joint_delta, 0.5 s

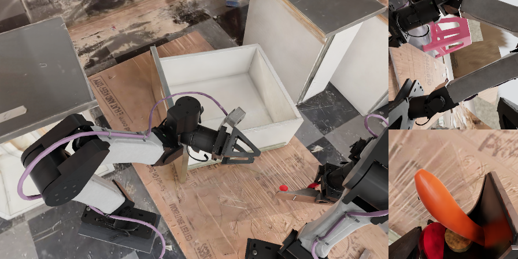R joints -28 104 49 -43 -11 58, 226 -311 135, -5 24 -97, -100 -6 4, 56. L joints -36 79 26 45 60 -69, 174 -77 367, -11 -99 -6, -25 -3 97, 78. Camera -153 -20 991, 50 12 -86, 24 -97 0

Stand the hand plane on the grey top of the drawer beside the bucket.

R695268630158500394460 L500500499505503500501
